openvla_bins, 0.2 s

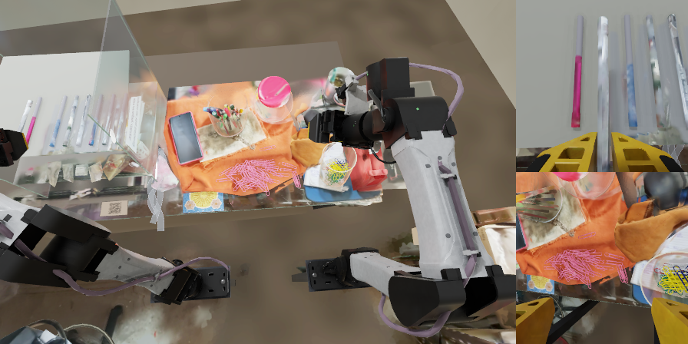R 163 -88 617, -34 -3 94, 94 7 34, 70. L -504 -66 561, -2 -32 95, 100 -6 0, 8. Camera 798, -1 -38 -93

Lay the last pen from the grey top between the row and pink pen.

128 128 128 128 128 128 189 128 128 128 129 128 128 0
